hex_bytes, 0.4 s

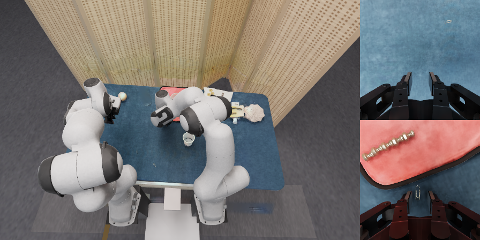R -85 1211 681, 0 100 -3, 89 -1 -46, 27. L -377 999 585, 1 100 0, -5 0 -100, 28. Camera 1231, 2 86 51, 100 -2 0

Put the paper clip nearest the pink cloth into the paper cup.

800800800800800800AF1800800800800800800AA9
